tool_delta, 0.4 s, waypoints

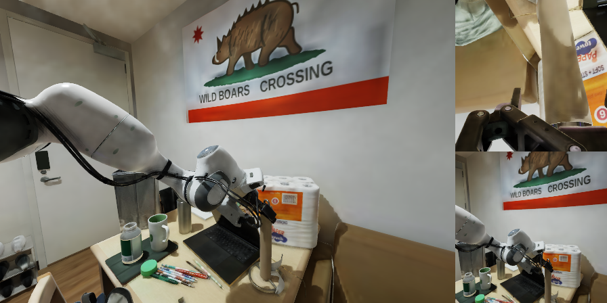R 135 309 577, 56 75 35, -51 -2 86, 89. Camera 565, 0 11 99, 100 1 0

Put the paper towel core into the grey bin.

R498504507501500499500
